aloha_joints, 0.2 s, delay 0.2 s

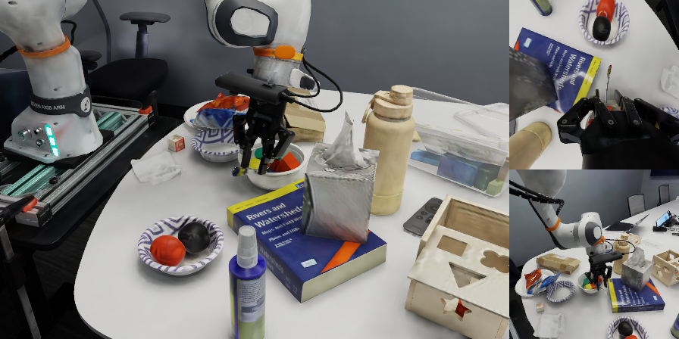R joints 5 15 -3 -137 -28 142 -45, 457 -35 89, -12 -32 -94, -94 34 1, 40. Camera 689 -820 577, -24 82 -52, 96 28 0
[0.090, 0.260, -0.053, -2.398, -0.482, 2.470, -0.784, 0.46]

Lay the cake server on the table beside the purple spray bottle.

[0.092, 0.273, -0.065, -2.406, -0.500, 2.492, -0.748, 0.46]
